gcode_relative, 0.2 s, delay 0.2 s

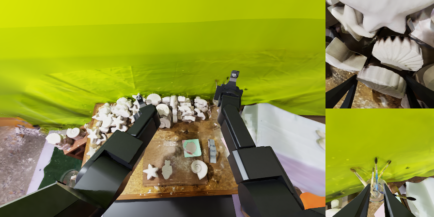R 645 -273 185, 82 -32 -47, -31 -94 10, 21. L 554 116 34, 28 14 -95, 44 -90 -1, 74. Base. Camera 218 24 727, 50 1 -87, 0 -100 -1

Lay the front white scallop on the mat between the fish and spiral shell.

T1 G91 G1 X0.0 Y0.0 Z0.0 A0.0 B0.0 C0.0 S20.5
T2 G91 G1 X0.5 Y-6.0 Z11.3 A-0.5 B0.4 C0.1 S32.6
